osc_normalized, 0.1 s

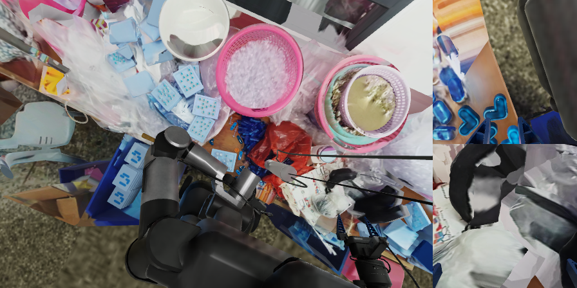R 236 -427 153, 76 27 -60, 35 -94 2, 101. L 145 15 76, -9 -24 -97, -95 32 1, 21. Camera 228 191 993, 6 3 -100, 43 -90 0

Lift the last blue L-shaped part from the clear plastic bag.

[0.000, 0.000, 0.000, 0.000, 0.000, 0.000, -1.00, 0.000, 0.002, -0.001, 0.000, 0.000, 0.000, 0.59]
